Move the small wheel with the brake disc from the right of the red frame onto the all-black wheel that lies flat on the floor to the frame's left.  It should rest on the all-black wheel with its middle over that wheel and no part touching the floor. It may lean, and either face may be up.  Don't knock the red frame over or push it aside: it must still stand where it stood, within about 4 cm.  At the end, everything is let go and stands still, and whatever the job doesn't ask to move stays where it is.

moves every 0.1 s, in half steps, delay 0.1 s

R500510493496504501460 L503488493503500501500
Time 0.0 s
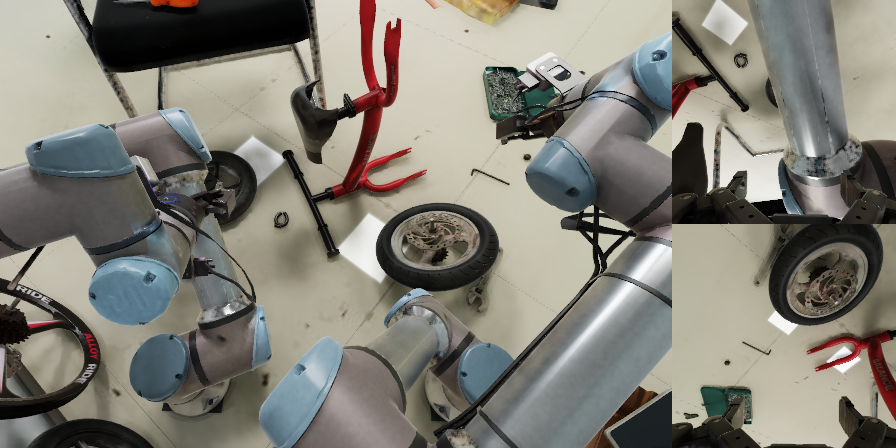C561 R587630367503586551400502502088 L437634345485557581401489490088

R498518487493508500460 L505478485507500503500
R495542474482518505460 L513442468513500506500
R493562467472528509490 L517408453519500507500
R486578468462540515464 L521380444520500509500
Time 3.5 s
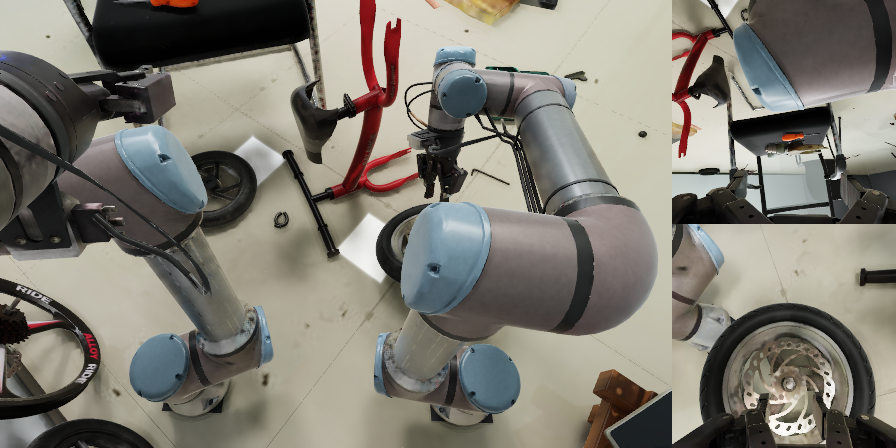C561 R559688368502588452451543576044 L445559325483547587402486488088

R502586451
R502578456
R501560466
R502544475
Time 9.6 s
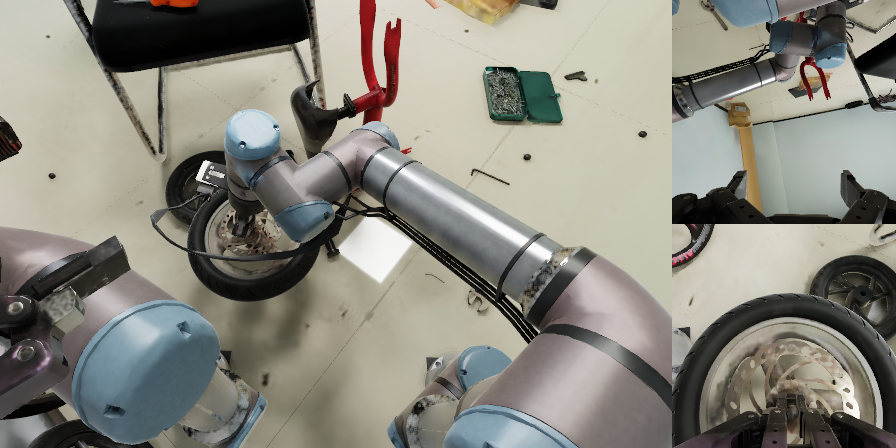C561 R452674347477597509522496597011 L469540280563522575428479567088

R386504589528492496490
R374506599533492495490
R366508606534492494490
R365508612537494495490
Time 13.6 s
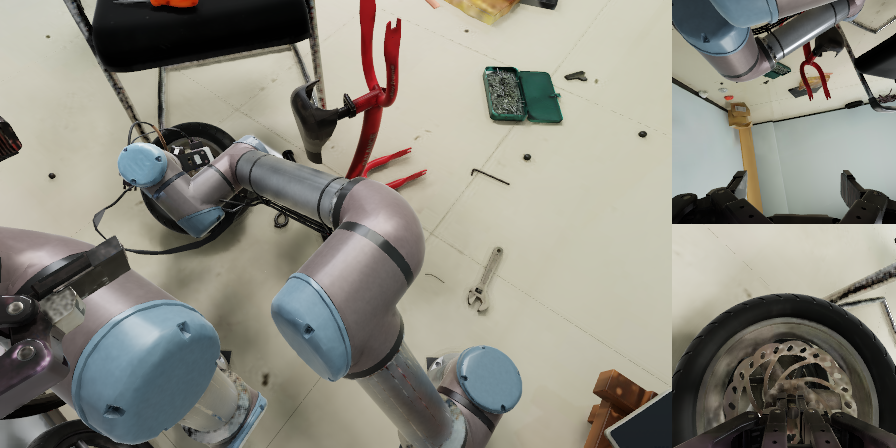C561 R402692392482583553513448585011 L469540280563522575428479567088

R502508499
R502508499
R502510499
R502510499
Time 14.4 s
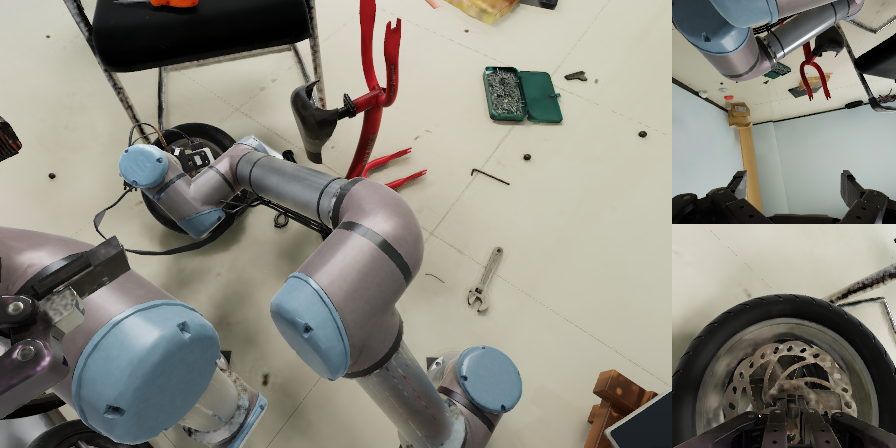C561 R402693392482582554513448584011 L469540280563522575428479567088

hold
hold
hold
hold
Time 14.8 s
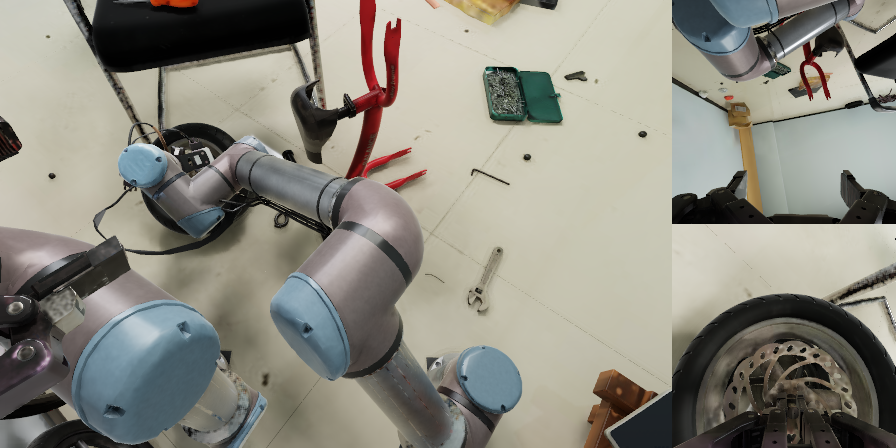C561 R402692392482583553512448585011 L469540280563522575428479567088

R500500500501500502540
R500500500501500502540
R500500500501500502540
R500500500500500500540
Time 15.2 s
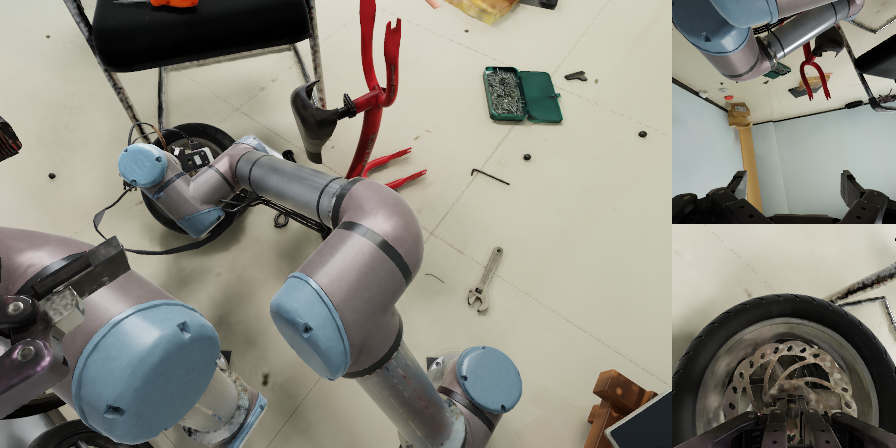C561 R402692392482583553513448585013 L469540280563522575428479567088

R502502499500500500540
R502504499499500498540
R503494493499500498540
R502486489499500498537
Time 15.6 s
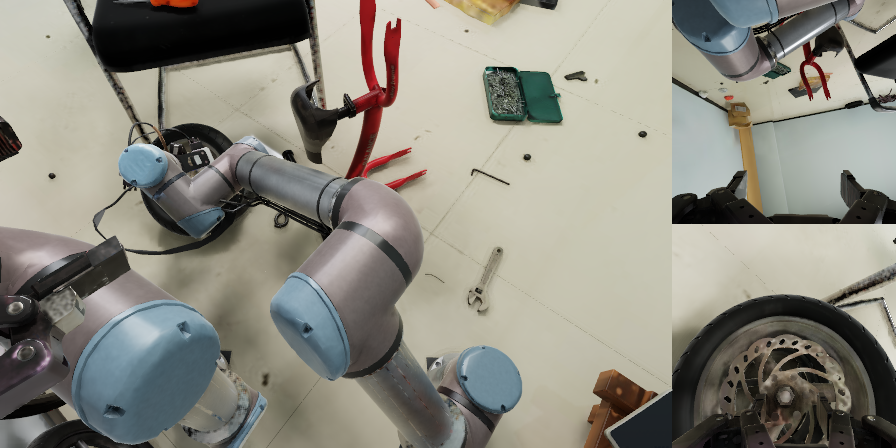C561 R402692393481582554513448584052 L469540280563522575428479567088

R505462475500500500535
R505440461500500500525
R506422451500500500510
R508414442
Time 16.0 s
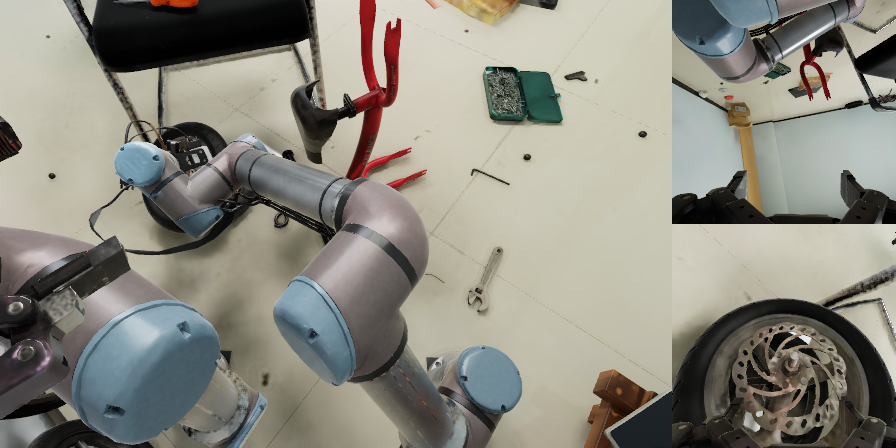C561 R402688390482582554513448584087 L469540280563522575428479567088

R508424450
R506436458
R505456471
R502472482
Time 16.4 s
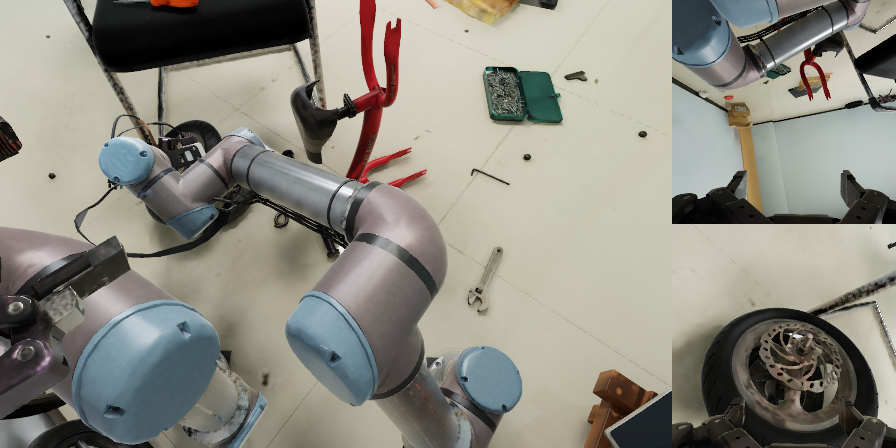C561 R403679385482582554513448584087 L469540280563522575428479567088

R501486490
R500494493
R499496496
hold
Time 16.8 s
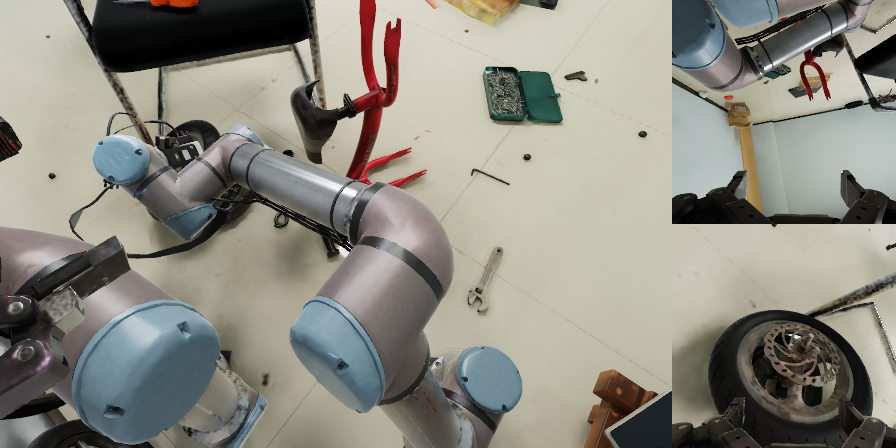C561 R404677383482582554513448584087 L469540280563522575428479567088

hold
hold
hold
hold
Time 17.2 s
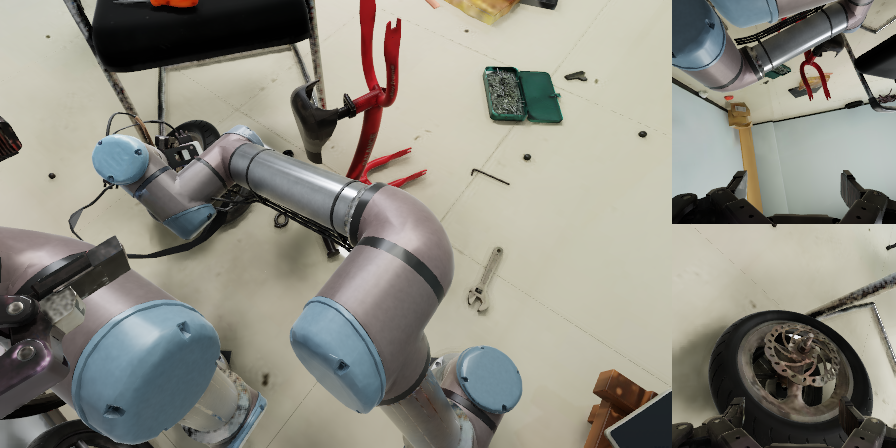C561 R404677383482582554513448584087 L469540280563522575428479567088

hold
hold
hold
hold
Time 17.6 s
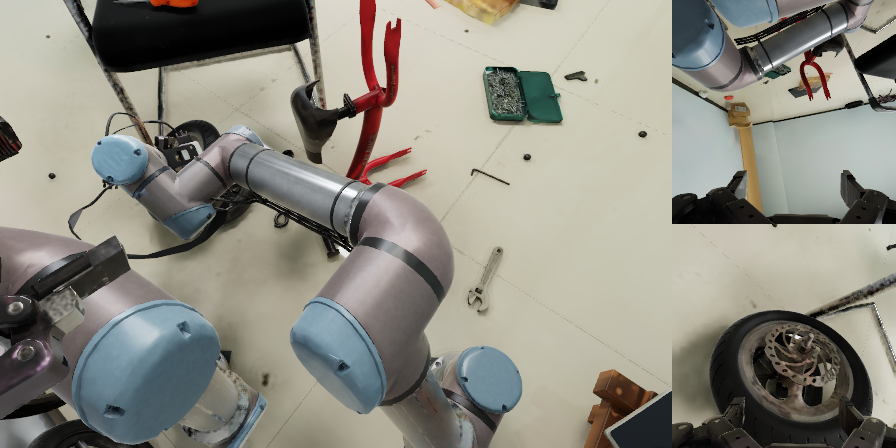C561 R403676383482583553513448584087 L469540280563522575428479567088

hold
hold
hold
hold
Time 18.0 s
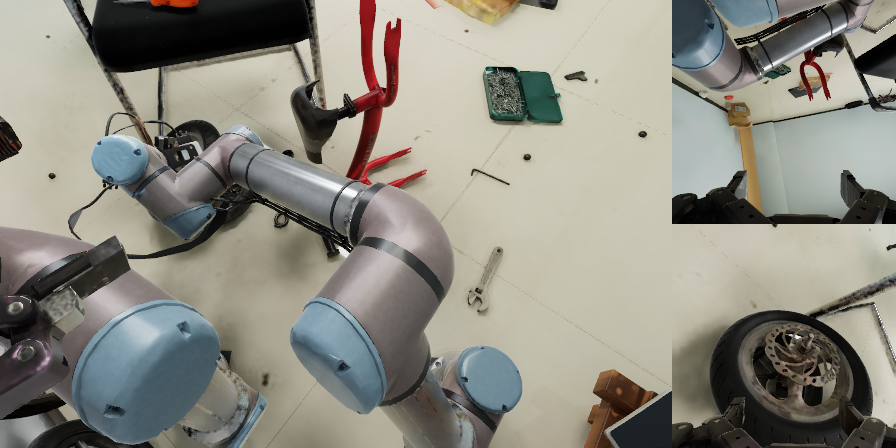C561 R403676383482583553513448584087 L469540280563522575428479567088

done
